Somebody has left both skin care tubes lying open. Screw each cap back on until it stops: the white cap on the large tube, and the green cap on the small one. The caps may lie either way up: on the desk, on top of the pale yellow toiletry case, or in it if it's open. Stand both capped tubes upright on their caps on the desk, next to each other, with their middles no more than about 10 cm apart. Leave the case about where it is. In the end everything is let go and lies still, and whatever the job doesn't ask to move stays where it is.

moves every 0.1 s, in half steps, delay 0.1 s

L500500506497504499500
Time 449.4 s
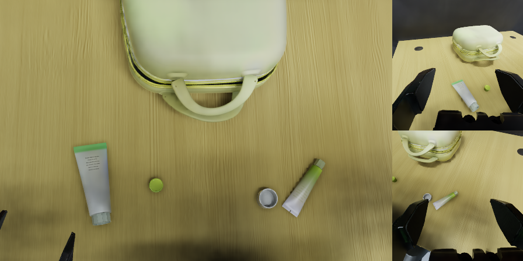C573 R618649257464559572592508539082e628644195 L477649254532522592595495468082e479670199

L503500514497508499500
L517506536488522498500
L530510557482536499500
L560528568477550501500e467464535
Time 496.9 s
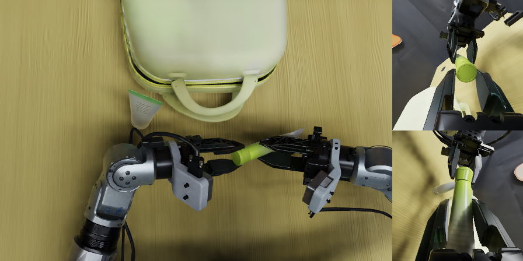C573 R556666283405528517485416553028e623649238 L548664281599508511502570428025e492678232

R497496499 L503496497505504502490
L503496497
L503496497516508507490
L506498498527514513490
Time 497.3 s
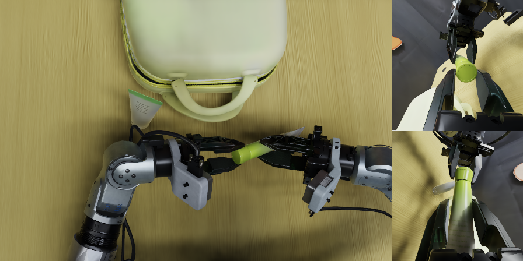C573 R556666283405528517485416553028e623649238 L547664281599508511502571429025e492677233

L506500498537516517490
L507502497537518517490
R498502496 L500500500500500500490
R498502496 L500500500500500500490
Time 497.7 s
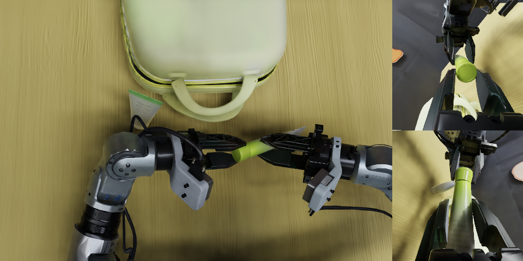C573 R556665284405527518486416553028e623649238 L547663282599513507494581441025e492676237

R498502496
L500496500506504504490
L502498499
hold
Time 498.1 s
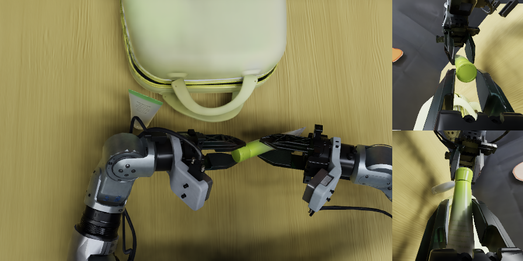C573 R556665284405528517485416553027e623649238 L547664282599512507494580440025e493677236

L504500498508494493490
L503502497513488484490
L503502497517482478490
R498496501 L504498498519480477490
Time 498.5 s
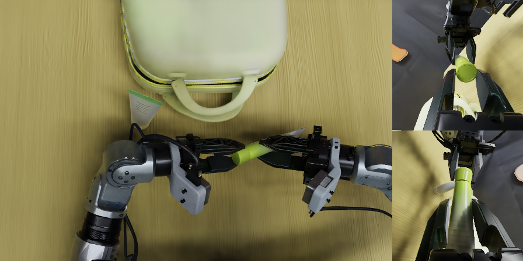C573 R556666283406529516483417552027e623649238 L548665281599504513504582443025e494679233

R499494503 L503496501514486486490
R499494503 L503494501509494494490
R499492503 L501494502
R499494503 L501494502
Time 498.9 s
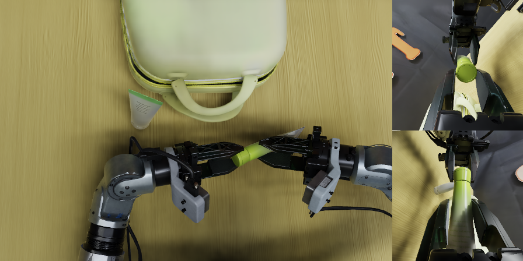C573 R556666283406530516482417552027e623649238 L548665281598498518512584447025e496681230

R499494503 L503494501
R499494503 L501496502
R499496503 L503496501
hold
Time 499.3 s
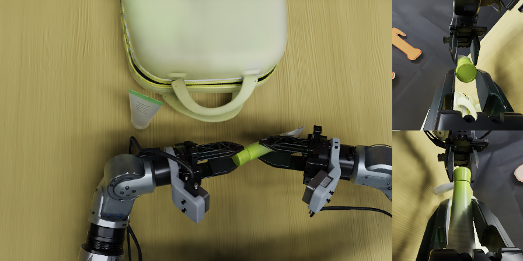C573 R556666283406529516484416552027e623649238 L548664281598497519513584448025e496681230

hold
hold
hold
L500498500519508514490
L501498502538516530490
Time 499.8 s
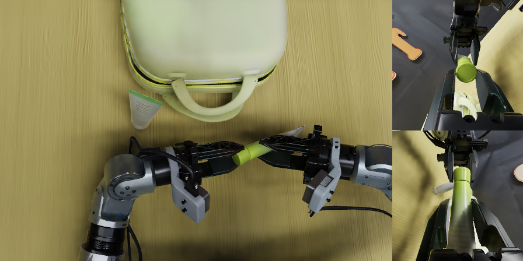C573 R556665283405528517484416552027e623649238 L548664281598498519512585449025e496681231

R499500498497500497490 L500500500550516532490
R500506496493498494490 L502504499551512525490
R500506496491496493490 L501504497551510520490
R498502496490496496490 L502502499552510522490
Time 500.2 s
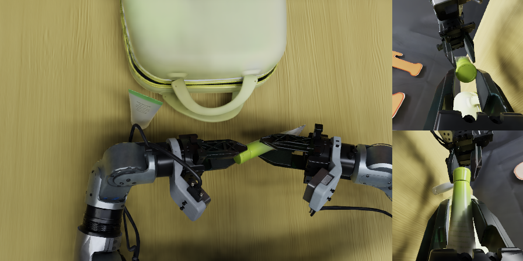C573 R556665284406529516484418555027e623649238 L548663281599511512491597479025e495677238

R498502496490496496490 L502500499551510520490
R499502498490498496490 L502502499553510519490
R498502496489498494490 L501502497553510519490
R500500500500500500490 L500500500500500500490
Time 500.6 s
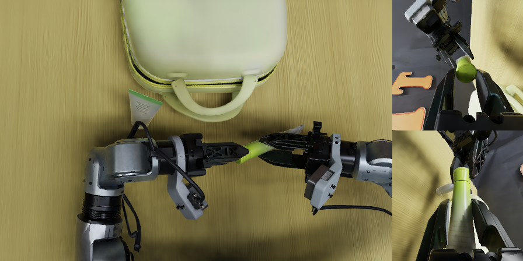C573 R556665284406533513481422560027e623648239 L548663281597520511478597511025e495674241

R500500500500500500490 L500500500500500500490
hold
R501496502 L501496502
hold
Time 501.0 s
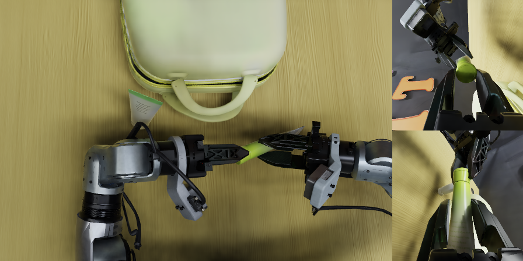C573 R556666283406533513481422560026e623648239 L548663281597521511478597511025e496674242

L503498501514502503490
L503498503525504509490
L503498503535506512490
L504498500536508514490
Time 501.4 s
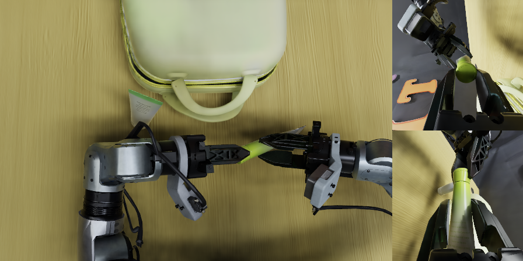C573 R556666284407533514481422560025e623648239 L548663281596524513473593524025e497673243

L503498501536506514490
L502498499536508514490
L502498499538508515490
L502498499538508515490
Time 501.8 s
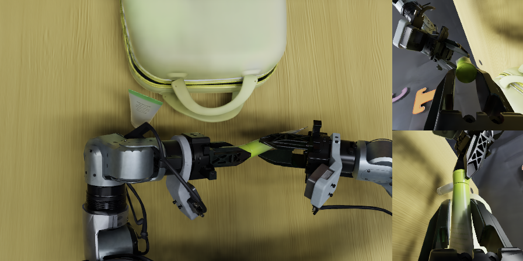C573 R556665284406532514482422560024e623648239 L549663282595529514468585541025e498672245

L503500497538508515490
L504500498536508515490
L504500498523506510490
L500500500500500500490
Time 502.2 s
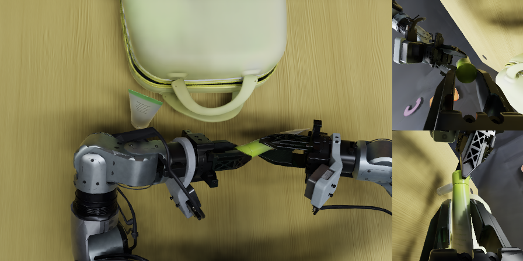C573 R556665284406532514482422560023e623648239 L549663281592534518462570561025e494670246

L500500500500500500490
hold
hold
hold
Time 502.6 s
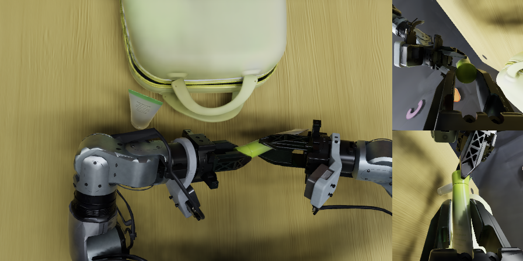C573 R556665284406533513481422560022e623648239 L549663281592535517462570561025e494669246

hold
L500498500510502503490
L500498500517504506490
L500498500516502507521
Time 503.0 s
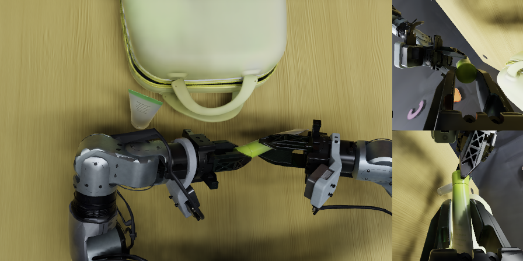C573 R556665284406533513481422560022e623648239 L549663281592535518462566564025e494669246

L500498500508502503521
L499496503503500501517
R506504504 L498496505
R506504504 L496496506
